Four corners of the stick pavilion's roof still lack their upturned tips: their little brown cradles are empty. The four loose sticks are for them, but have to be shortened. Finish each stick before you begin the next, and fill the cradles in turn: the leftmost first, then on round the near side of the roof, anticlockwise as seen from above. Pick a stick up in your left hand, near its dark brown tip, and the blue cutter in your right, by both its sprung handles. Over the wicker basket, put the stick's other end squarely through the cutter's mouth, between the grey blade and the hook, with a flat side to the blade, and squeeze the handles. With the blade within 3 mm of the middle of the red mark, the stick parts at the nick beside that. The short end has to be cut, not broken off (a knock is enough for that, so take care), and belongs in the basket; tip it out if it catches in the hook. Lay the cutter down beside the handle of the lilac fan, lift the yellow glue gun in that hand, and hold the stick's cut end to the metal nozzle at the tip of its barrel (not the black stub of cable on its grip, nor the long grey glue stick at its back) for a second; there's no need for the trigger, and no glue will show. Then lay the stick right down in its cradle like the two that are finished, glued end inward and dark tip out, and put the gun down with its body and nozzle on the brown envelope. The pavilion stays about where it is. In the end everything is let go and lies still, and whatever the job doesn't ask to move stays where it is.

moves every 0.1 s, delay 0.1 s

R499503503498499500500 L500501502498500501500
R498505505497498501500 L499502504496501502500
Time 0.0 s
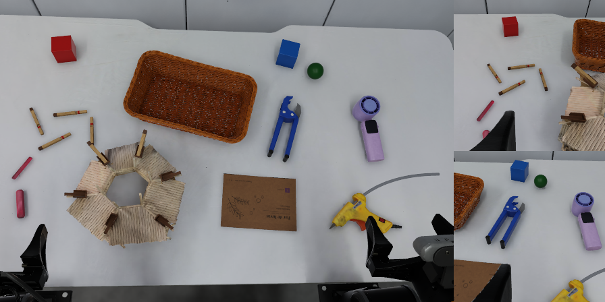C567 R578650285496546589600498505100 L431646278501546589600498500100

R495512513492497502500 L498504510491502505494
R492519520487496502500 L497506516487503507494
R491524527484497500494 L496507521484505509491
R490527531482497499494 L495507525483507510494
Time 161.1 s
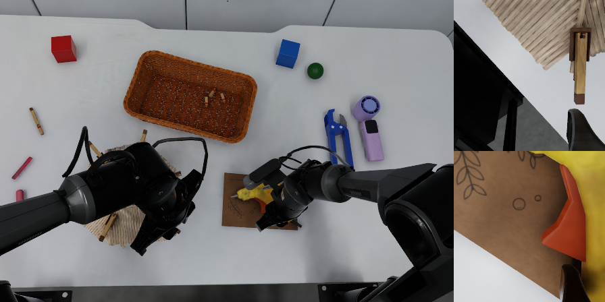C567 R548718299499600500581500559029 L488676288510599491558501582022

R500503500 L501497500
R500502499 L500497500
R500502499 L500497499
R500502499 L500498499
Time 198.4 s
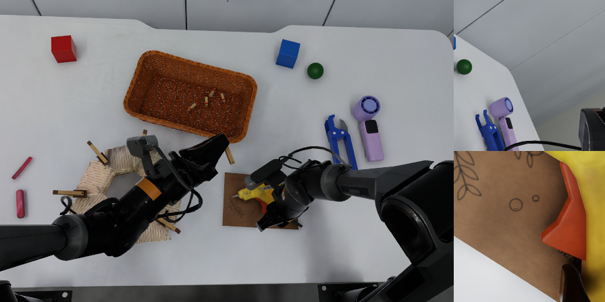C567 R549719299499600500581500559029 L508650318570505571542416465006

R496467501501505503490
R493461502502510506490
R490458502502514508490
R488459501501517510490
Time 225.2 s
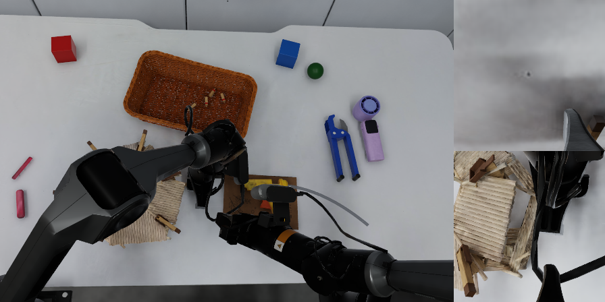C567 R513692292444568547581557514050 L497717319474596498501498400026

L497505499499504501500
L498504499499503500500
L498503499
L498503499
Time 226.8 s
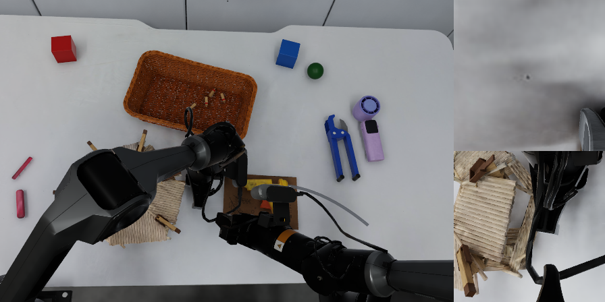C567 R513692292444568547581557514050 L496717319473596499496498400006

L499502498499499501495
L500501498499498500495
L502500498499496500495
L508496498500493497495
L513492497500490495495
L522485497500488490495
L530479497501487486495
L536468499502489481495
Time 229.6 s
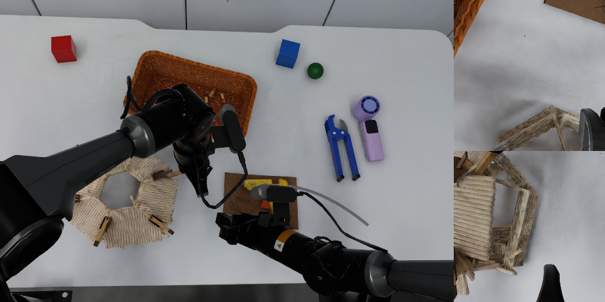C567 R513692292444568547581557514050 L497682316503600503529502404006

L493492500502499501494
L495490500503499501494
L497489501503499500494
L499488502503499499494
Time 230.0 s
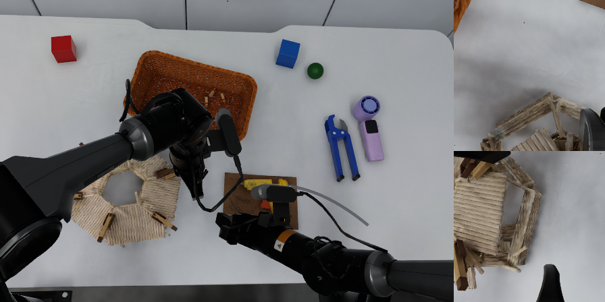C567 R513692292444568547581557514050 L495683315500600503528502404006

L501487503503499499494
L501487503503499498494
L501487503503499498494
L501487503502499498494
L502489503
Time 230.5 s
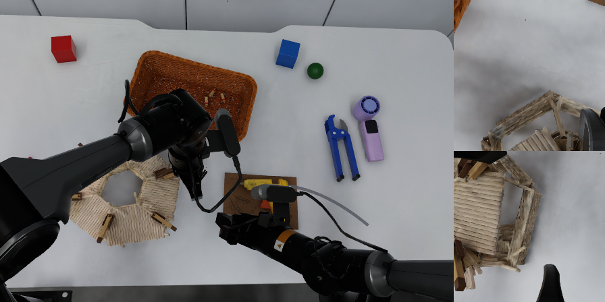C567 R513692292444568547581557514050 L495682315501600504529503404006

L502492502
L502494502
L501497502
hold
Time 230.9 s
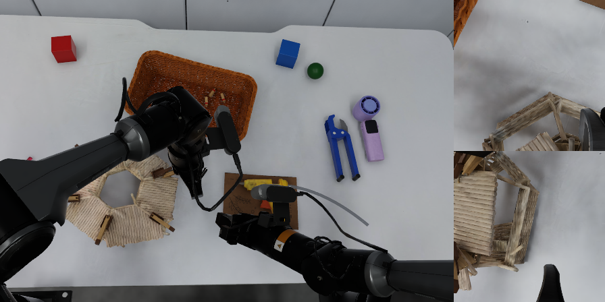C567 R513692292444568547581557514050 L495680315501600504529504404006

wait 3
L500501500
L501501500
L502502500
L502503500
L503504500
L503505499
L504506499
L505508499
L505508499
L505509498
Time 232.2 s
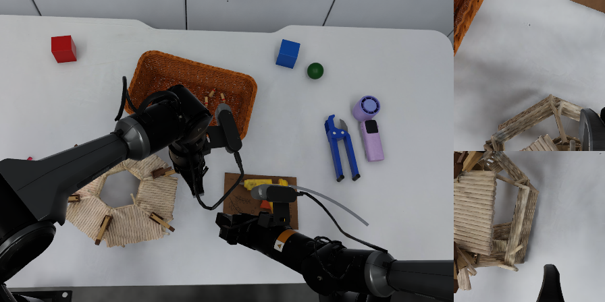C567 R513692292444568547581557514050 L496680316502600505530504405006

L505510497
L505510497
L506510498
L505510498
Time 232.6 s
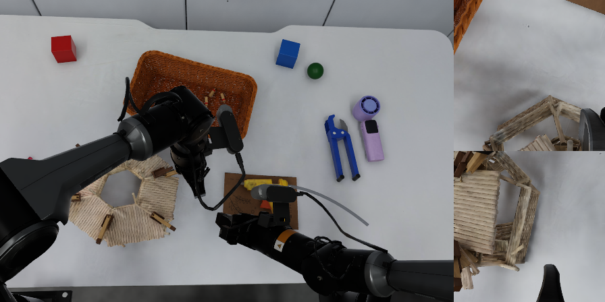C567 R513692292444568547581557514050 L496681316502600505530504405006

L505509498
L505509498
L505508498
L504508498
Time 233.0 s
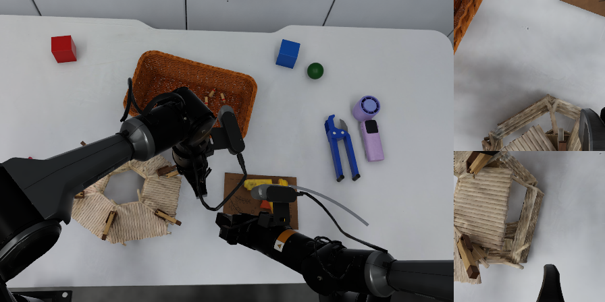C567 R513692292444568547581557514050 L497681316502600505530504405006

L503508499
L503508499
L503508498
L502507499
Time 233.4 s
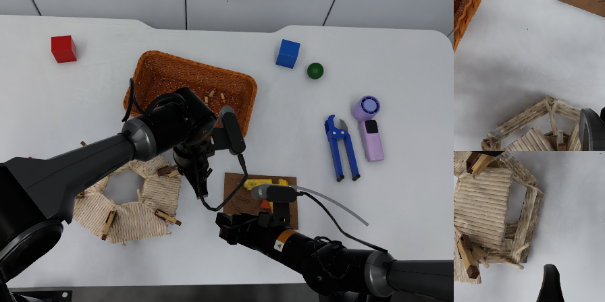C567 R513692292444568547581557514050 L497682316501600504530504405006

L502504499
L500503500
L499502499
hold
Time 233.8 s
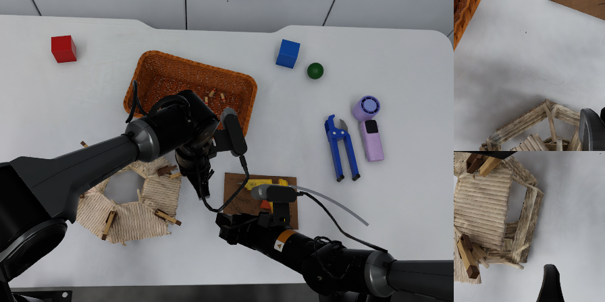C567 R513692292444568547581557514050 L498683316502600504529504405006

hold
hold
hold
hold
hold
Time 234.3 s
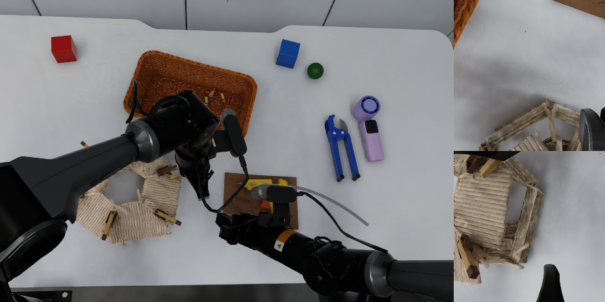C567 R513692292444568547581557514050 L498683315501600504529504404006

hold
L500498500
L500496501
L499492501500499499494
L498488501500498498494
L497484502500497497494
L496480503500497496494
L494482504499497496494
L493484505499497496494
L493488506499498496494
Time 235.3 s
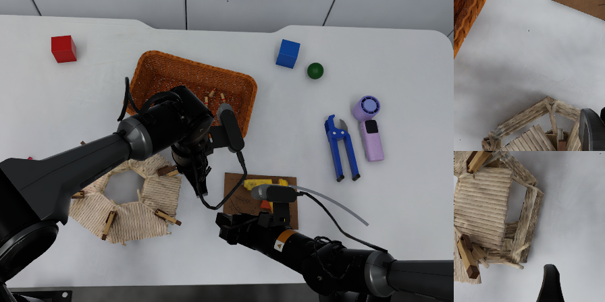C567 R513692292444568547581557514050 L496680317504600505532503405006

L493491507500499496494
L494493505500500497494
L494496504
L495498504500500497494
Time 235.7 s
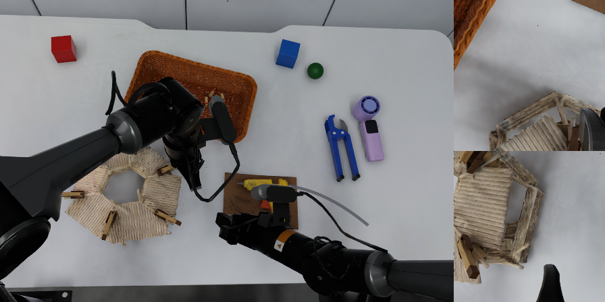C567 R513692292444568547581557514050 L494679319505600505533503406006

L497497503500500497494
L498498503500500497494
L499498503
L499498502
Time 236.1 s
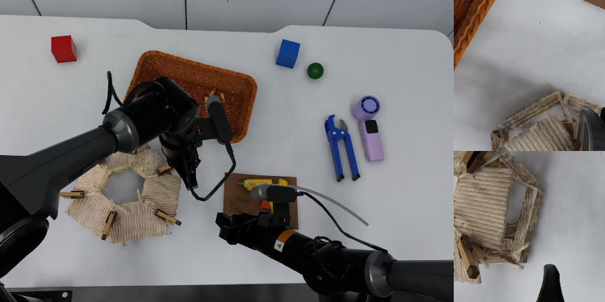C567 R513692292444568547581557514050 L493680319505600504533502406006

L500498502
L500497501
L501496501
L500496501
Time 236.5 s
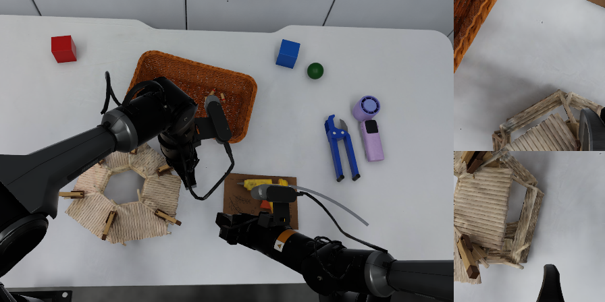C567 R513692292444568547581557514050 L492680319506600505533503406006

L500496501
L501496501
L501497500
L500498500
